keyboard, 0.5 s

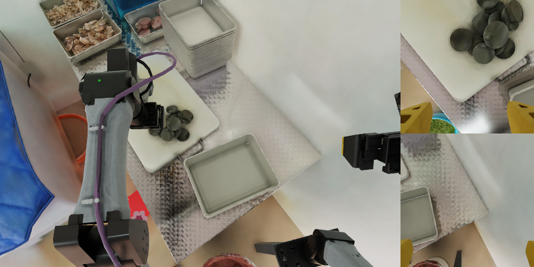R 335 391 179, -2 76 65, 99 -6 9, 93. L -150 545 302, 3 96 27, 100 -3 0, 60. Camera 750, 0 90 44, 100 0 0

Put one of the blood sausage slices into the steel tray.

R> d1 r1 s3 L> d43 f51 w34 k3 e4 j1 x1
